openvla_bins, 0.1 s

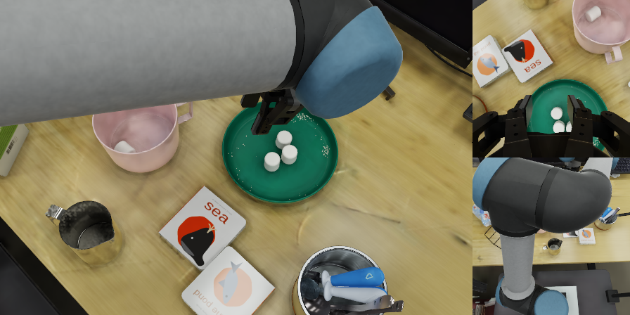R 27 -62 629, -27 61 74, -27 -79 55, 40. Camera 704, 0 -46 -89

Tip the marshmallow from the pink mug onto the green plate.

121 113 139 127 107 132 121
